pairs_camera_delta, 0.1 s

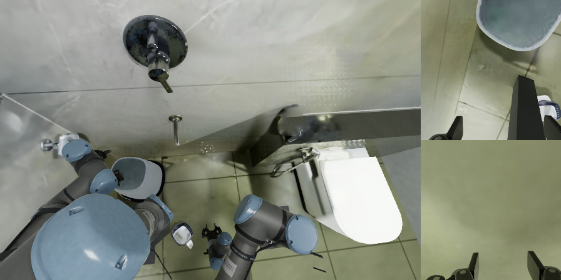R 3 624 1277, -10 -21 97, -99 7 -9, 56. L -459 216 789, -13 60 79, 89 -28 37, 87. Camera 1457, 6 -35 -94

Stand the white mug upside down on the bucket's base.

R: position x=+0 y=+0 z=+0 grip=-1 | L: position x=-18 y=+3 z=-14 rotation rx=+0.2 ry=+3.3 rz=+4.2 grip=+1
